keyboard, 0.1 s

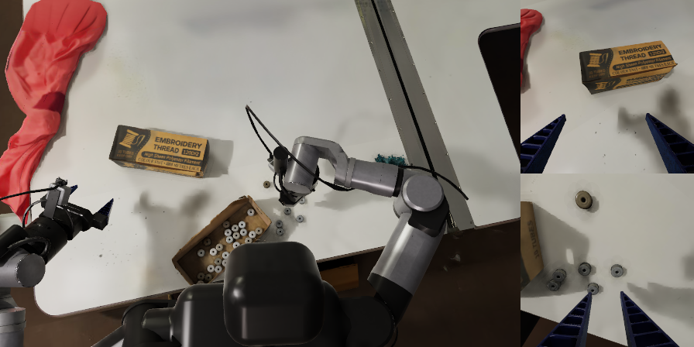R 121 1138 273, 1 100 0, 74 0 68, 37. L -431 999 248, 27 60 75, 94 1 -35, 103. Camera 1221, 1 96 29, 100 -1 0

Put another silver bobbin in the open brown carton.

R> d2 f2
